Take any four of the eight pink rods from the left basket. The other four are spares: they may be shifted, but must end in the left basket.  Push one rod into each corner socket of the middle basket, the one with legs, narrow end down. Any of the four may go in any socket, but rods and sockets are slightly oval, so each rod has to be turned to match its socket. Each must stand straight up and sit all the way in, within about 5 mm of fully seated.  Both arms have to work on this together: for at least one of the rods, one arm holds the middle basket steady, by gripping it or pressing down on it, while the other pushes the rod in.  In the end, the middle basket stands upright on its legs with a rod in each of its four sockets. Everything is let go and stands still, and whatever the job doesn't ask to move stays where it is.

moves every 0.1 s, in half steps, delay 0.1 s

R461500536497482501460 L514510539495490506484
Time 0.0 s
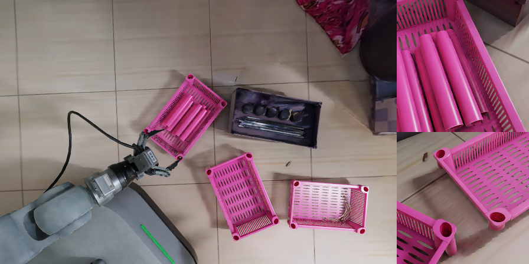C590 R579633146547556568583500444102e491544039 L485637243566561543554501416102e365557166

R421500574495464502460 L526520576487480511484
R401498595496456503460 L541514600489476512488e568596560
R403496596496456503468 L538516601488476514500e574592574
R405498593495456502480 L544518594486480513500
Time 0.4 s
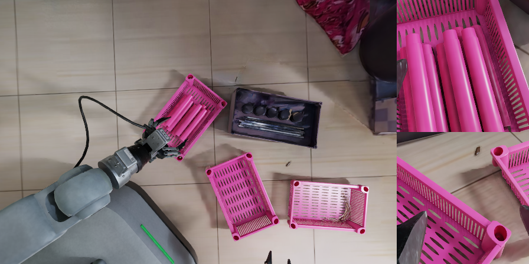C590 R565633160529560575594499465056e498544038 L489642257553571546566499425087e374569174

R404496595495454502490 L543518596487478511500
R402496594496456503500 L540518597489478512500
R404494595496456503500 L536524597488480519500e543510709
R441494557497474501500 L525512560495490511500e538504619
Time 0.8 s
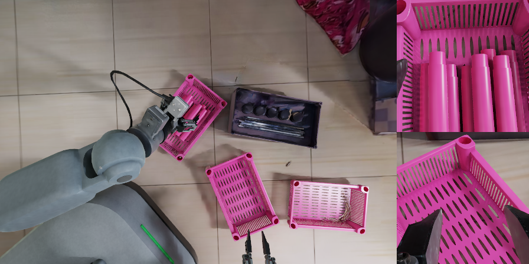C590 R545634178503563577600500496042e512549042 L496646276538581545578498437087e383580201

R485492521500492500500 L512500524
L500508496
hold
hold
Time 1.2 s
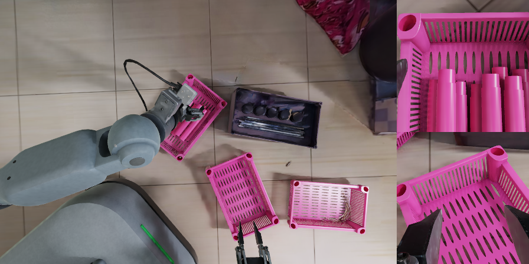C590 R541633183498564577600500503042e516552044 L498647281535582545579500439087e387580214

hold
hold
L482538504500500500460
L464576509500500500460
L450604506500500504460e472474533
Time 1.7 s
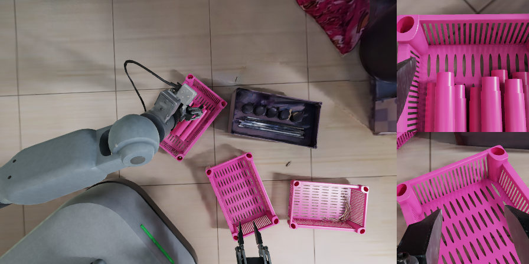C590 R540633183497564577600500503042e516552044 L497651282536581546579499439068e386579215

L458602503500500504479e484478535
L470600501498500504491
L479598502
L487572503
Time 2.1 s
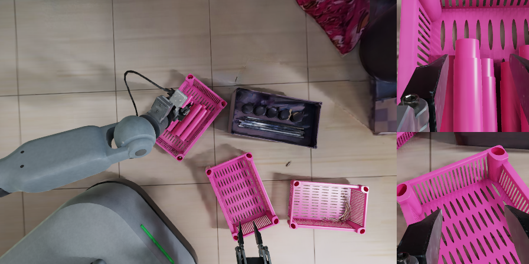C590 R540633183497564577600500503042e516552044 L490670283535582546579500439038e383577219

L492546503
L499524502
L499520502
L500514500e503498511
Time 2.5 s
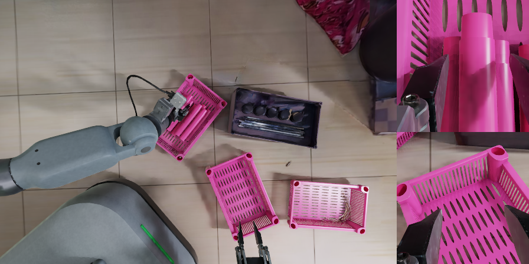C590 R540633183497564577600500503042e516552044 L489679283535582546580500439038e386578219

L502510501e503498513
L499504502
hold
hold
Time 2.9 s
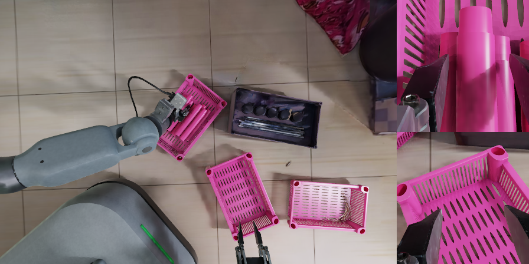C590 R540633183497564577600500503042e516552044 L489681283535582546579500439038e387578220

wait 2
R500500504501500498500 L500500500500500500463
R500500509502500496500 L500500500500500500463
R500500513505498491500 L500500500500500500474
R501498516508498488500 L500500500500500500476
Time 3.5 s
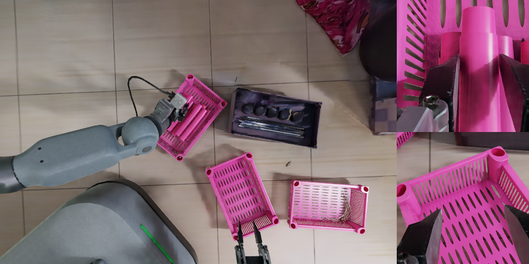C590 R540633184498563577600498504042e516552045 L489681283535582546579500439025e386578220

R500498518509496487500 L500476500500500500476
R500498518511496483500 L500454500500500500476
R499496520513496480500 L512416495491500491490
R495498518513496480500 L521392486481498481490
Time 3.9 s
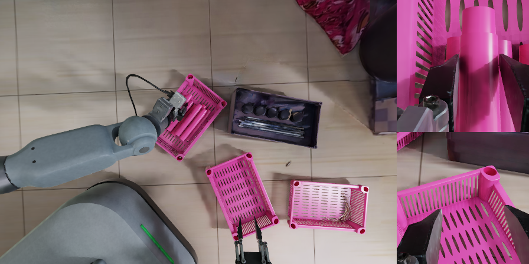C590 R541632187503558582599486507042e515554045 L489675282535583544580499440025e384576221

R494500517512496481500 L550382468465494464490
R496502516510496480500 L578388441450492452490e469470513
R496500516511496479500 L589406429443490446490e480478512
R498496517513496480500 L590422425439490444490
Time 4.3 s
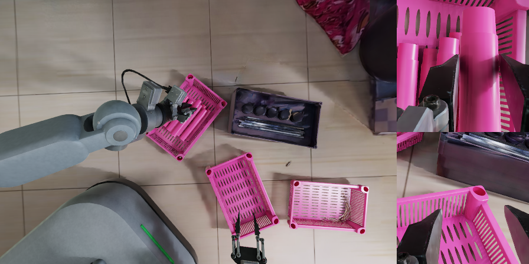C590 R540632191508550586595470508042e513556046 L501654272556580520577459450025e378571222

R496498516513494480500 L587444423436488445490
R499498515513494480500 L586456425434488444490e517518489
R497500514513496480500 L587466423434488444490e529524492
R497498514513496480500 L588474421435488446490
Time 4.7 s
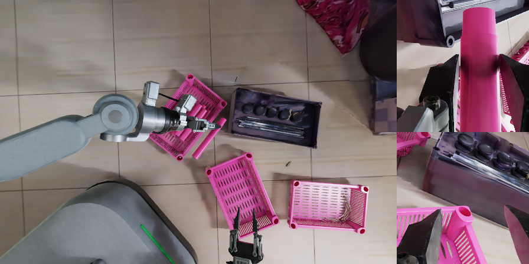C590 R539631194511540591589455509042e511558048 L521640255585551493550415487025e380574219

R494498515513496480500 L595482412437490447490
R499498515513496480500 L598486411439490448490e584554469
R496500516513496480500 L583498421450492461490e577540486
R499500515514494478500 L569512423463496472490
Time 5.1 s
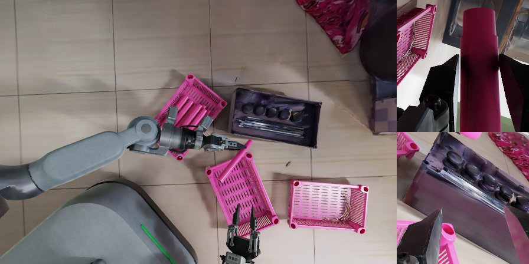C590 R539630197513530595580440507042e509562051 L540633238599509486513406530025e393583213

R495496536525488456500 L552508443476498481490
R497494555538484434500 L539510455485498490490e538512504
R500504570528490454500 L518504482495498497490e512498529
R510516577512496477500 L506502488
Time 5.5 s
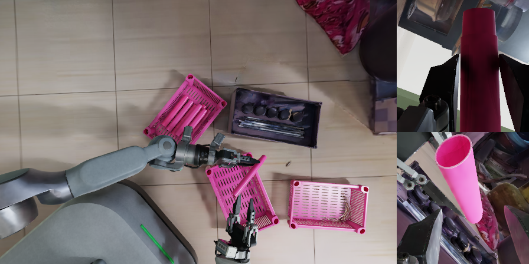C590 R537628206511506599554416499042e507571060 L550634227599495489501411545025e403588211

R509502570507498490500
R508500554 L503496499e501492530
R502502526 Le501492530
R500500509 L500498496
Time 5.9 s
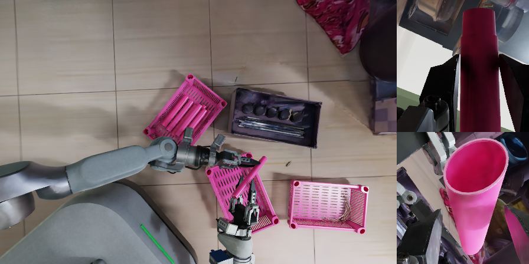C590 R539629218509501600548413496042e508579070 L550634227599495489501411546025e403587215

hold
hold
hold
hold
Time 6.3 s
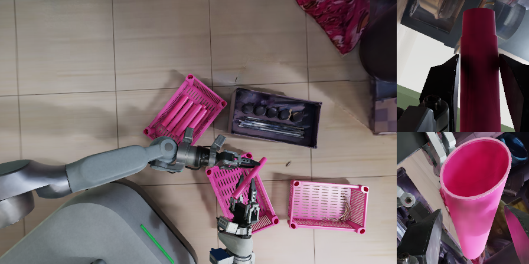C590 R539629218509501600548413496042e508580071 L550635226599496488501411545025e403587216

hold
hold
hold
hold
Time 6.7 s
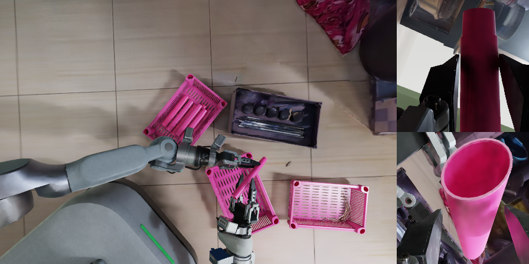C590 R539629219509501600548413496042e508580071 L550634227599495488501411545025e403587216

R503502499500500500460
R505502498501500498460
R505500498501500498471
R504500500500500500479
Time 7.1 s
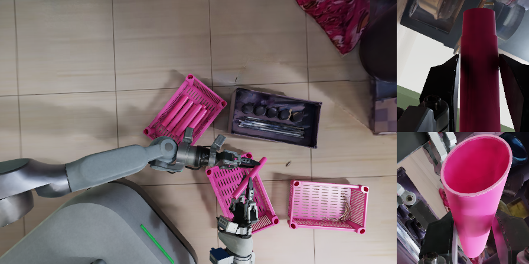C590 R539629218509500600548412496022e508580071 L550634227599495488501411545025e403586216

R504500500500500500479
R504500500500500500479
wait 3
L500500500498500499514
L500500500500500500513
R500500487 L477502502500500500511e483486525
R496500473 L453504505e466478534
